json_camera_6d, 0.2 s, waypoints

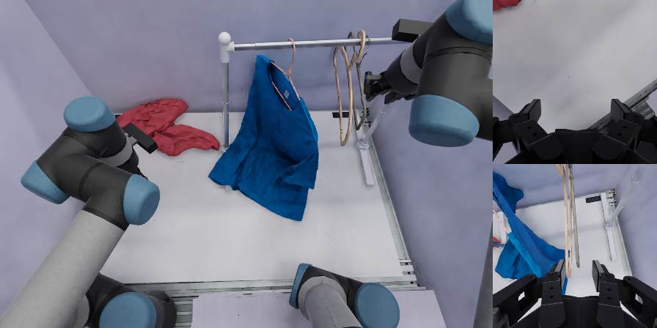R 305 -154 620, 3 11 99, 99 16 -5, 33. L -297 54 747, -2 51 86, 78 55 -30, 85. Camera 976, 1 -47 -88
{"right": {"position": [0.305, -0.154, 0.620], "rotation": [0.162, -0.981, 0.102, 0.986, 0.158, -0.052], "gripper": 0.033}, "left": {"position": [-0.297, 0.054, 0.747], "rotation": [0.628, -0.661, 0.411, 0.778, 0.549, -0.304], "gripper": 0.085}}

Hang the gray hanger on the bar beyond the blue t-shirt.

{"right": {"position": [0.301, -0.199, 0.630], "rotation": [0.080, -0.995, 0.053, 0.997, 0.079, -0.022], "gripper": 0.029}, "left": {"position": [-0.297, 0.054, 0.747], "rotation": [0.628, -0.661, 0.412, 0.778, 0.549, -0.304], "gripper": 0.085}}
